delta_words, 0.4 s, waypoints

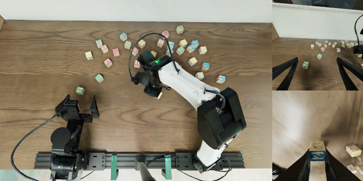R 92 725 249, 2 100 0, 40 -1 92, 30. L -203 616 180, 5 14 99, 100 -6 -4, 100. Camera 787, 2 95 32, 100 -2 0

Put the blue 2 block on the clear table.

R left 49 down 13 away 5 tipnear 1 ccw 21 close 30 L right 0
